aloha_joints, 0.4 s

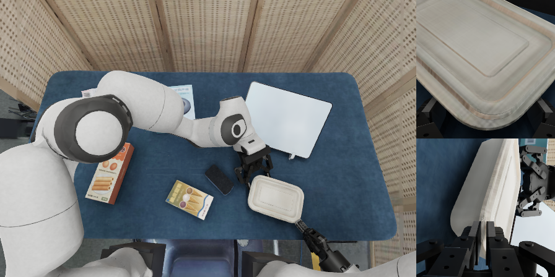R joints -33 32 -42 -167 74 91 28, 183 -318 53, 77 56 -30, 25 17 95, 5. L joints 9 56 -48 -113 -9 129 79, 321 -184 26, -68 -40 -62, -51 86 0, 69. Camera 145 -5 847, 38 2 -93, 8 -100 1
[0.162, 0.973, -0.840, -1.966, -0.155, 2.249, 1.372, 0.81, -0.581, 0.553, -0.735, -2.915, 1.294, 1.586, 0.494, 0.06]

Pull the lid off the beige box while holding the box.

[0.150, 0.980, -0.843, -1.964, -0.163, 2.258, 1.365, 0.81, -0.668, 0.643, -0.657, -2.869, 1.265, 1.452, 0.432, 0.00]
